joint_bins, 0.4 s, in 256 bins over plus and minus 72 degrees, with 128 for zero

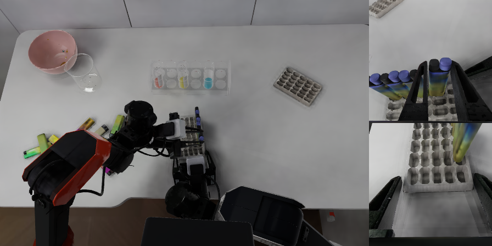R joints 69 127 -42 -51 -55 32, 277 10 14, 92 14 -36, 14 -99 -1, 77. L joints -32 120 -45 -52 -47 29, 308 -10 80, 12 -95 -29, -98 -7 -17, 22. Camera 8 -15 868, 40 5 -92, 3 -100 -4

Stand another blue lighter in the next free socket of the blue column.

128 128 128 126 127 128 177 127 129 128 125 128 127 0
